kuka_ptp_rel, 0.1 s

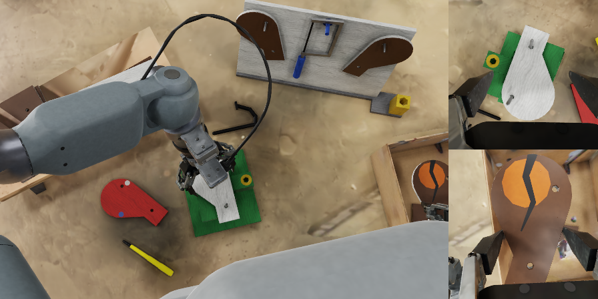R joints -52 -8 -63 117 92 16 18, 132 -441 172, 34 -1 -94, -12 -99 -3, 75. L joints -5 -60 76 -92 1 -7 66, 274 32 191, -38 -16 -91, -39 92 0, 92. Camera 112 45 1191, 22 -5 -97, -21 -98 0

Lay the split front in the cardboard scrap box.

R: PTP_REL {A1 -0.32, A2 1.58, A3 -0.72, A4 -3.55, A5 0.81, A6 1.11, A7 -1.31}
R: GRIP(34.4)
L: GRIP(93.4)
